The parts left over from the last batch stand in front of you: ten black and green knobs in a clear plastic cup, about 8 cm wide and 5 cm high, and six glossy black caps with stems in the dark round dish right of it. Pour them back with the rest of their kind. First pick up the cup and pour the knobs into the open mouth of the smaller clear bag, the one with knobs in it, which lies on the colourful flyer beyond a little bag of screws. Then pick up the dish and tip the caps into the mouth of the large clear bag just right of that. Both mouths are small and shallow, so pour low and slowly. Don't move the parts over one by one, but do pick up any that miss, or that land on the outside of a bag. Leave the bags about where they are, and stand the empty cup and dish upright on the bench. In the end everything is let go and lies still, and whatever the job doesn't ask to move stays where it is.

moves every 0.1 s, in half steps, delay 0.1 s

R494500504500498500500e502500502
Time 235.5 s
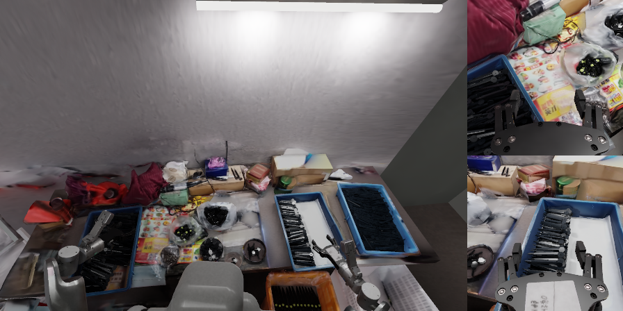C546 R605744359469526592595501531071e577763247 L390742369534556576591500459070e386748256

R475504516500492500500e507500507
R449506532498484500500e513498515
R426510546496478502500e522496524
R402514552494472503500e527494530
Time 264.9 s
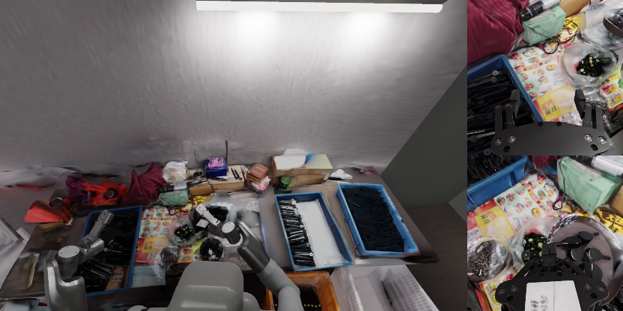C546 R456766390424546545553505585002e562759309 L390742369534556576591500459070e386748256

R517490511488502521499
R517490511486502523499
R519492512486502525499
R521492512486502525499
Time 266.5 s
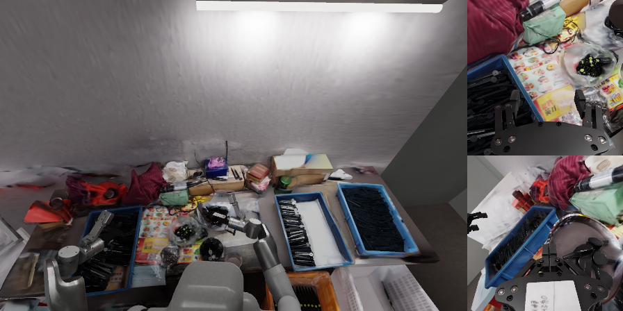C546 R470757399407503536530564571002e562764302 L390742369534556576591500459070e386748256

R517496511493502513499
R515496511493502515499
R515496509491500515499
R517500509491500515499e506498501
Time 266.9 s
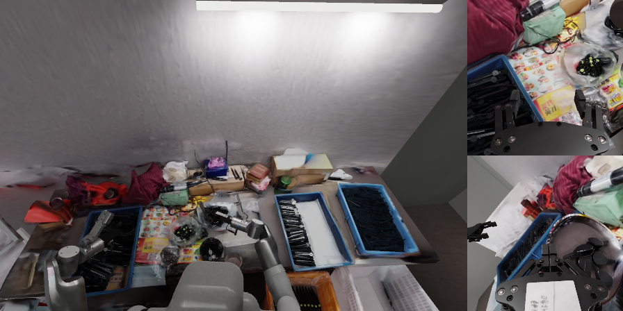C546 R473756400407495537522571567002e561764302 L390742369534556576591500459070e386748256

R517498509491502515499
R517502509491500511499
R517500509493500513499
R517498511493502515499
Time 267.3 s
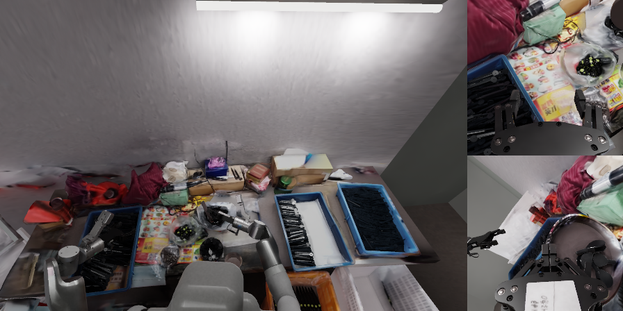C546 R476756402408488537515577563002e561764302 L390742369534556576591500459070e386748256

R517498511491502515499
R517500509491500515499
R517500509491500515499
R517498511491500515499
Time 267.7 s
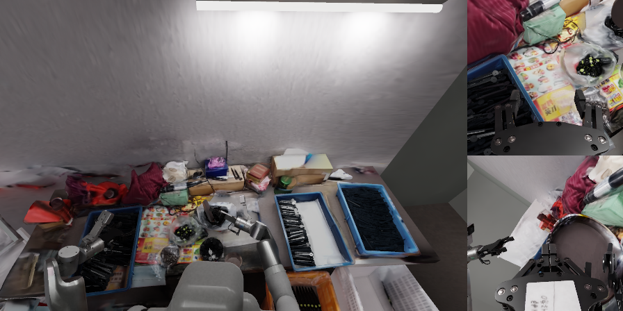C546 R479755403409481538507581558002e560764302 L390742369534556576591500459070e386748256

R519492510491500517499
R521492508489502517499
R519492506489502517499e506500499
R514496505491500515499e506498501
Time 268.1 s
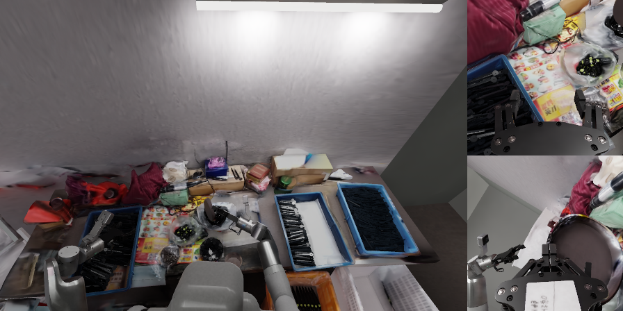C546 R482752405413472540496585552002e559764302 L390742369534556576591500459070e386748256

R512502505493500509499
R508496503497500508499
R508496503497502508499
R510498505495502510499
